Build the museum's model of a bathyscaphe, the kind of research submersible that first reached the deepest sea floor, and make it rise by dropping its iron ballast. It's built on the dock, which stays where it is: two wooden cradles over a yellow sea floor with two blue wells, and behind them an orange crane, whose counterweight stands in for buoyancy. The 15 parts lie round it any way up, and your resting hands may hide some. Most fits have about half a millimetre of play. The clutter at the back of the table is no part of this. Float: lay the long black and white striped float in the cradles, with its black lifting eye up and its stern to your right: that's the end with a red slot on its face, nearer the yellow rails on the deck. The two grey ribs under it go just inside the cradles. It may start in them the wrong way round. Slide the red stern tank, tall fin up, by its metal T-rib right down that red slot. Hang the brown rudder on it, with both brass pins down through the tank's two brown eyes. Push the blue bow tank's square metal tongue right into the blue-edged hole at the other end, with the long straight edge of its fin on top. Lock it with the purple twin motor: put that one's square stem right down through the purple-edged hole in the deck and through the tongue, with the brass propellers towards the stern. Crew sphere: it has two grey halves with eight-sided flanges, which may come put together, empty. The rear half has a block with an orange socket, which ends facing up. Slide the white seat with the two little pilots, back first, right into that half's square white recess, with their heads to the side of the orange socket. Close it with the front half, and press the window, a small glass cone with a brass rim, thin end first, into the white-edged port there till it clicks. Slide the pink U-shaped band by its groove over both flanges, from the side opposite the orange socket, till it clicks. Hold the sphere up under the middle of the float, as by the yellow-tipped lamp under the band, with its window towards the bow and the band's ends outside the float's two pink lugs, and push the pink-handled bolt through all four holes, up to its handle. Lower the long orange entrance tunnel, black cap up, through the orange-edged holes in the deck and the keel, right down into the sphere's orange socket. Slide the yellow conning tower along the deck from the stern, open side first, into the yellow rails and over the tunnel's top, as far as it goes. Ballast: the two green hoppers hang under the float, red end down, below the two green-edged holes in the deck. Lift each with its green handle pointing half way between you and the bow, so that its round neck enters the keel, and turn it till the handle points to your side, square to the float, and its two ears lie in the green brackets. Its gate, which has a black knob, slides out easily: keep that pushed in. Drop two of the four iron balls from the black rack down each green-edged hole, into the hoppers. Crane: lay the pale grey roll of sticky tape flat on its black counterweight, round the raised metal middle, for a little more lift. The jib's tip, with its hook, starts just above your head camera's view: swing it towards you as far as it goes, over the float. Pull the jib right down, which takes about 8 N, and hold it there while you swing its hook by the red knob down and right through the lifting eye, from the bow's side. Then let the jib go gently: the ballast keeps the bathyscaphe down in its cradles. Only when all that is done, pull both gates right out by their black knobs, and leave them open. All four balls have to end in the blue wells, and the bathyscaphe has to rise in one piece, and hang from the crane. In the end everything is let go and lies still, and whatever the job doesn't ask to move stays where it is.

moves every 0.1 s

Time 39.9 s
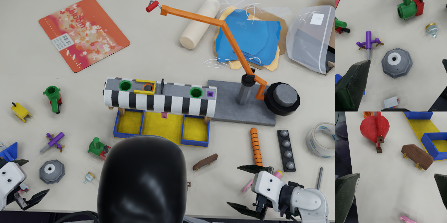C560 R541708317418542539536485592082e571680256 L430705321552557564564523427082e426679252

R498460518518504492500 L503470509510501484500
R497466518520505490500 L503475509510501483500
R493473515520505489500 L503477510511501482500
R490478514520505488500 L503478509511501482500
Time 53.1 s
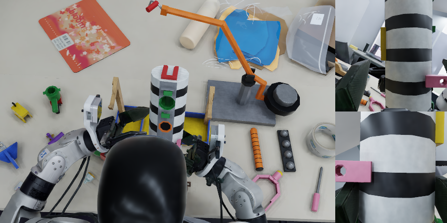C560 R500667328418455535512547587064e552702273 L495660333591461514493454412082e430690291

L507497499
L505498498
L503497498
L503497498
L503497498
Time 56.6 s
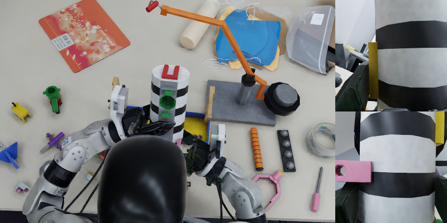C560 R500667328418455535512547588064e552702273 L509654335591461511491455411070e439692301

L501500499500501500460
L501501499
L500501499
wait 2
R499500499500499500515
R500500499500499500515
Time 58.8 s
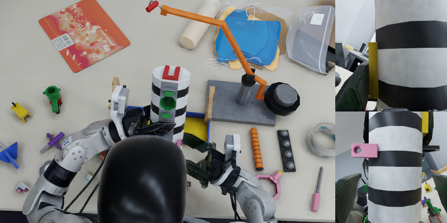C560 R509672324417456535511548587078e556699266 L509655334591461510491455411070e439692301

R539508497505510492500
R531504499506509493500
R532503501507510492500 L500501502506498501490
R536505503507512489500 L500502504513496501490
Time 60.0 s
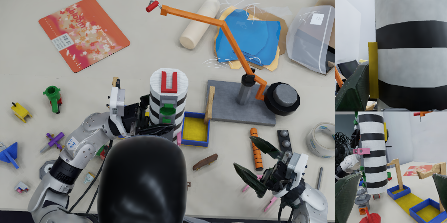C560 R542677325423471557553521582078e562692257 L508657337591459505501490400070e441693302

R538504502506514488500 L502502503517496502490
R534504502505512490500e507492498 L502502504514496502490
R535504502505512489500e508492499 L503503504515496502490
R539504502506513489500 L503503504517496502490e510503504
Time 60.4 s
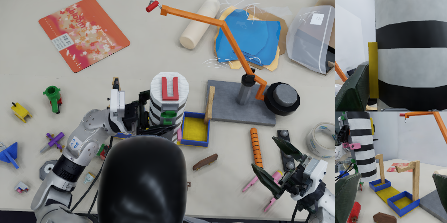C560 R554679326429476566566507574078e564690257 L508658338592460501506510401070e443693303

R534503502506512491500 L503502503514496502490
R520502501503507493500 L502502504515495502490
R508501500501503496500 L502501505519494503490
R504500500 L502502506522493503490
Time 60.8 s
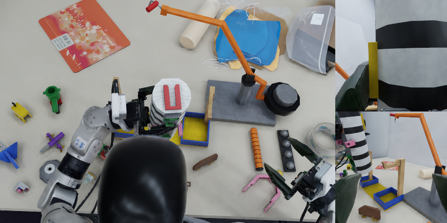C560 R560680326432477570572500570078e565689258 L509659340592462498511530405070e446694304

R503500500e505493496 L503502505522492503490
R503500500e505493496 L503502504522492503490
R503499500 L504501504522493504490
R503499500 L504501504522493504490
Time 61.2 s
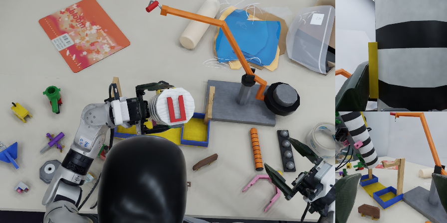C560 R560680326432478570572499570078e566688257 L509660341594465497518554418070e448694306

R502499500 L504501504522492504490
L505500503522492504490
L505499503521492504490
L506498503521491504490
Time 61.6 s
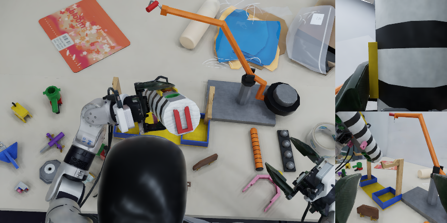C560 R561679326433478570572499569078e566688257 L510660342595470498521572434070e449693308

L506498503521491505490
Re504494497 L507497502520490505490
Re504494497 L507496502520490506490
L507494501519489506490
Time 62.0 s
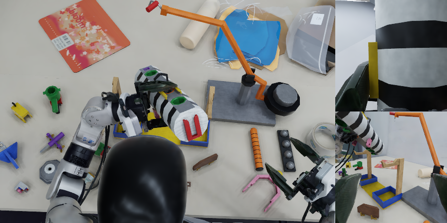C560 R561679326432479570572499569078e567686256 L511660344597476503523586455070e450692309

L506493501519488506490
L506493502518486506490
L505494505516484506490
L504497508513482506490
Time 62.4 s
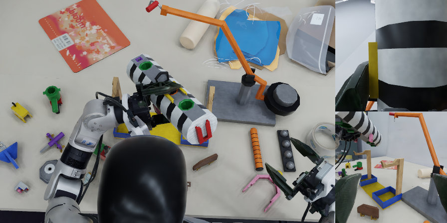C560 R561679326432478571572499569078e567687256 L513658344597483515520596481070e449692308

L502498510511480506490
L501501513508478505490
L500502515507478504490
Re503494498 L499504517505477504490
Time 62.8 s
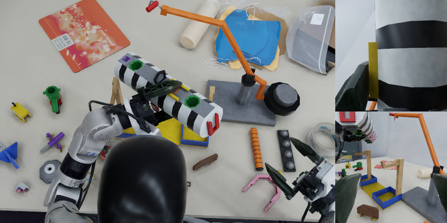C560 R561679326432478570572499569078e567686256 L513660348592487537516599495070e449695305

Re504494498 L499507517505477504490
L498510518503477504490e514512492
L498511519503477505490e516511493
L498513520502477506490
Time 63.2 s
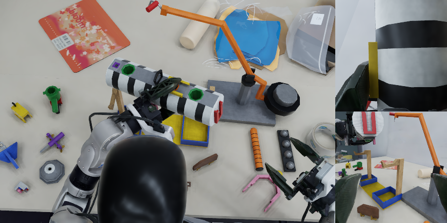C560 R561679326432478570572499569078e568685256 L512664354579491560510599501070e453698303

L497515521501477507490
L498516519500479506490
L498514516500482506490
L499512513500485505490
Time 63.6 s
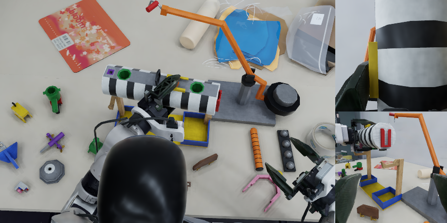C560 R561679326432478570572499569078e568685256 L511669361564497577502600502070e457700301

L499507508500491503490
L501506504501495502490
L501506502501497501490
L502507502501497501490
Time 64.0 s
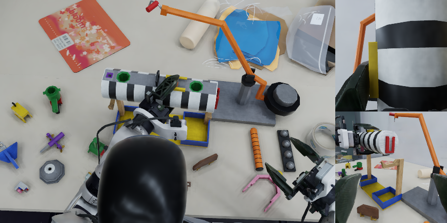C560 R561679326432478570572499569078e568685256 L510673363558501581499600500070e458701300

Re503495499 L502505501
Re503494498 L503505501502498500490
L503505501502498500490
L503503501
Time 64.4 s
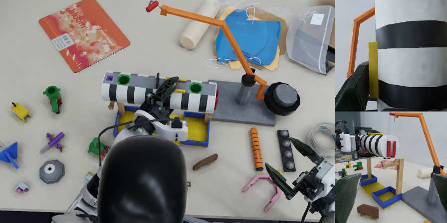C560 R561679326432478570572499569078e569684256 L510676363557501582498600500070e458702299

L503500500
L503498499
L503498499
L503497499
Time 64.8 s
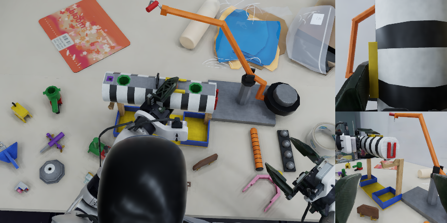C560 R561679326433478570572499569078e569684256 L510676364556501583498600500070e458702299

L503497498
L502497499
L502497499
L501498499
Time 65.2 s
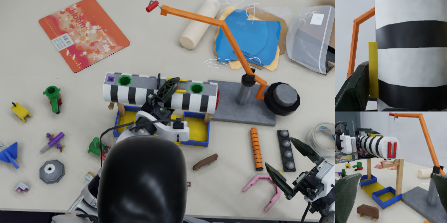C560 R561679326432478570572499569078e569684256 L510676364556500583498600501070e459702299

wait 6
L500502500
L500504500500499500490
L499507501
L499509501
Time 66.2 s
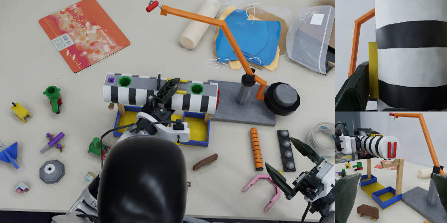C560 R561679326432478570572499569078e569684256 L510676363556499583499600503070e459702298

L500508501
L500507501
L500506501
L500507500
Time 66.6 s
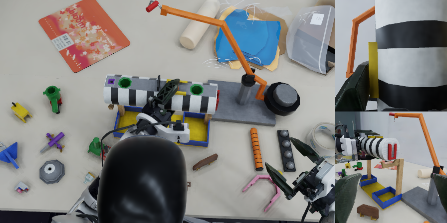C560 R561679326432478570572499569078e569684256 L510677363555498583499600503070e459702298

L500507500
L500507500
L500507501
L499507501
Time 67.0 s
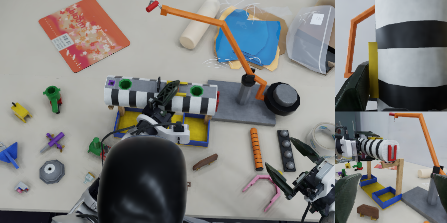C560 R561679326432478570572499569078e569684256 L511678363555498583499600503070e458703297

L499507501
L499507500
L500506500
L500505500
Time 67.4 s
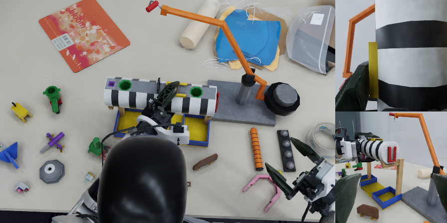C560 R561679326432478570572499569078e569684256 L510679363555498583499600502070e458703296

L500504501
L500504501
L500504501
L500502500
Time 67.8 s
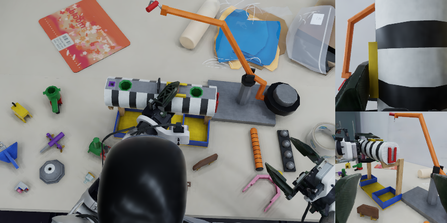C560 R561679326432478570572499569078e569684256 L510680363555499583499600502070e458703296

L500502500
L500502500
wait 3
L500502500499500500514
L500501500499500500512
L500501500499500500510
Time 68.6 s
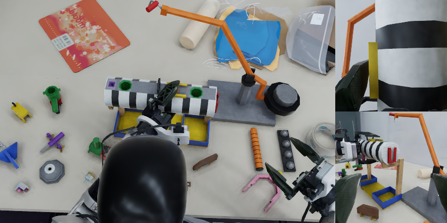C560 R561679326432478570572499569078e569684256 L510680363555499583499600502080e458703296

hold
hold
hold
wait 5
R488509498501496495500 L495500493
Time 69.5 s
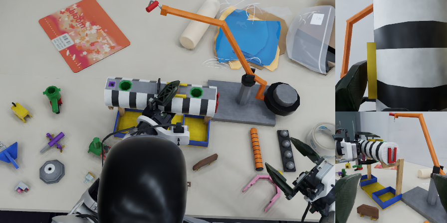C560 R561679326432478570572499569078e569684256 L511680363555500583498600502081e458703296

R476519496501492490500 L491500486
R476520496501492490500 L491498486
R473521495502491490500 L491496486
R470523494502490488500 L490497484
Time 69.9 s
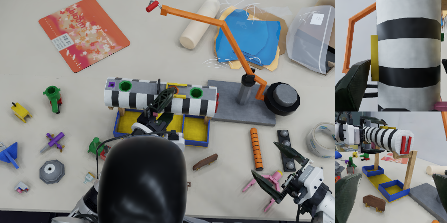C560 R553687325424486564565490575078e568686256 L507681358556500583499600500081e455704292

R474519495502491490500 L491497486
R472520495502491489500 L487497483500500499500
R469523494502490489500e499502504 L481498478498501497500
R473520495502491490500e501500503 L484497481498501496500
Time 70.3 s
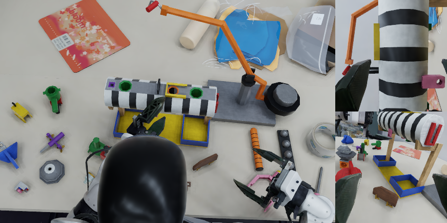C560 R545693323417494556556481581078e566687257 L503681353555501584500600498081e452705286

R472521495502490490500 L482495481496503491500
R470523495502490489500 L477497479493504487500
R474520495502491490500 L479497482494503489500
R472521494502491490500 L479494482494504487500
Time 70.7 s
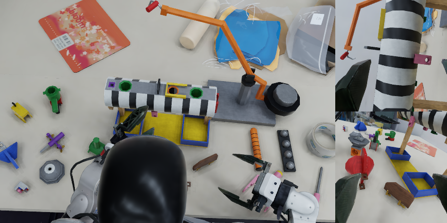C560 R535701321411505546543473586078e566689259 L494681346557501582513599489081e445704277

R469523494502490489500 L476495482493504485500
R473519495502491491500 L479497484494504488500e490494473
R472520494502490490500 L479494485494504487500e494494475
R469522494502489489500 L475495484493504486500
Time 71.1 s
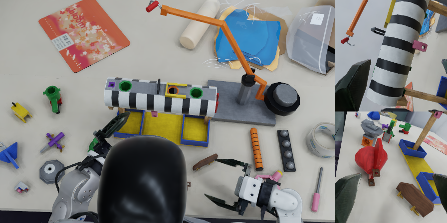C560 R528707320409514538532467589078e565691260 L487681342560500580526595481081e442702269

R473519494502491490500 L479497486493504488500
R472520494502491490500 L479495487494504487500
R468523493502490489500 L475498487492504486500
R472519494501491491500 L478499489493503488500
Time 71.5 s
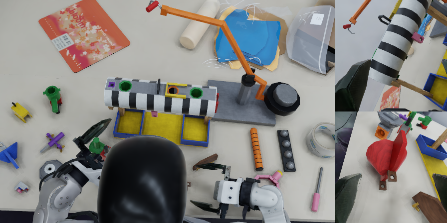C560 R519715319408526528517462591078e563693263 L479681337563498578539587470081e439698260

R483511495500494495500 L475497490492504486500
R492503498500497499500 L471499489490505484500
R494500499 L465499488488505481500
R495499499 L463497489489504481500
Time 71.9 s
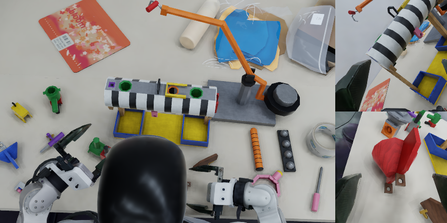C560 R516718318408531524511461591078e562694264 L469681332567495574554572456081e437694256

R495500499 L462497491489504481500
R495499499 L462497493488504481500
R497499500 L461497495488504480500
R498499500 L461497496488503480500
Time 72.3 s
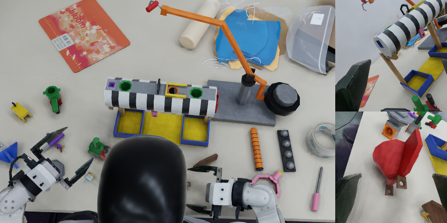C560 R515718317408530524511461591078e562694264 L459680330570491571564553444081e434691255

L460498498488503481500
L460498500487503481500
L462498502488502482500
L466497503490502484500
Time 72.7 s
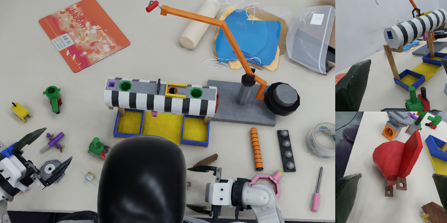C560 R515718317407530523511461591078e562694264 L446680330571485569570525433081e430689257

L471497503492501488500
L480497502495500493500
L483497501496499494500
L485497502497500495500
